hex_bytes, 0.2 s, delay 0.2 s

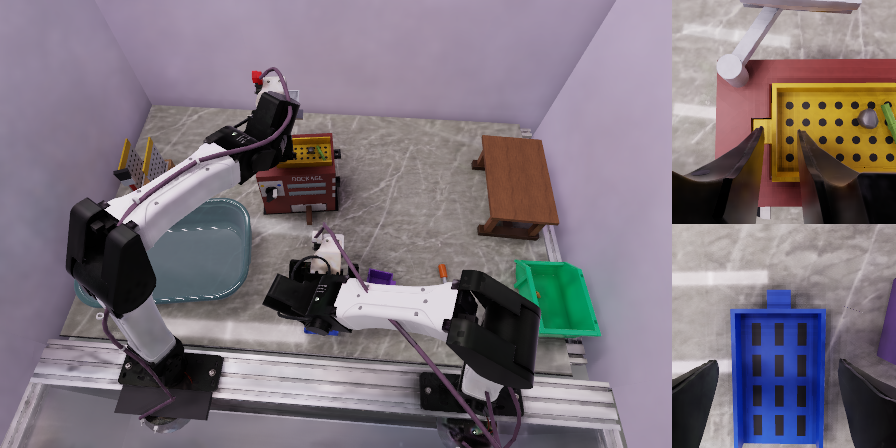R -20 790 287, 4 72 69, 100 1 -6, 85. L -123 643 566, -4 57 82, 100 -1 6, 22. Camera 849, 1 87 50, 100 -1 0

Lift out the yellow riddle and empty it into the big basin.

82990982879B8C88680017F481483B7F88117F1BF0
